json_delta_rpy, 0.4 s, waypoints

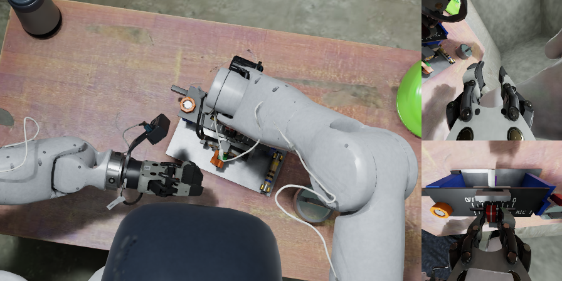R 404 -30 145, 0 1 -100, -24 -97 -1, 27. L 249 22 266, 0 -100 -9, -52 -8 85, 29. Camera 181 -15 1303, 15 2 -99, 15 -99 0

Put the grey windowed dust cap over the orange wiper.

{"right": {"grip": 0.21}, "left": {"position": {"x": -41.7, "y": -93.1, "z": -77.8}, "rotation": {"roll": 12.7, "pitch": -16.8, "yaw": -20.7}, "grip": 0.23}}
